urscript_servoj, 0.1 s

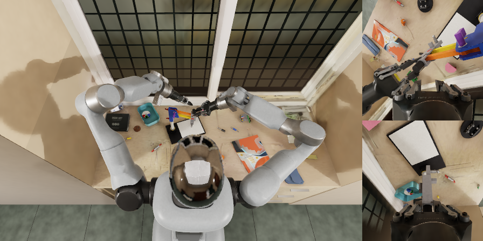R joints 21 40 -65 96 -122 28 43, 503 -34 275, 10 70 -71, -99 14 0, 22. L joints 114 70 -52 -90 35 -27 -29, 537 -2 323, 11 -63 -77, 60 66 -46, 32. Camera -151 26 1309, 50 2 -86, 0 -100 -2
servoj([0.3620, 0.6986, -1.1340, 1.6838, -2.1298, 0.4912, 0.7461]) # right
rq_move(199) # right
servoj([1.9942, 1.2279, -0.9081, -1.5770, 0.6161, -0.4738, -0.4985]) # left
rq_move(175) # left

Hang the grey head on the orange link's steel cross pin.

servoj([0.3952, 0.7085, -1.1776, 1.6834, -2.0998, 0.4787, 0.7274]) # right
rq_move(255) # right
rq_move(174) # left
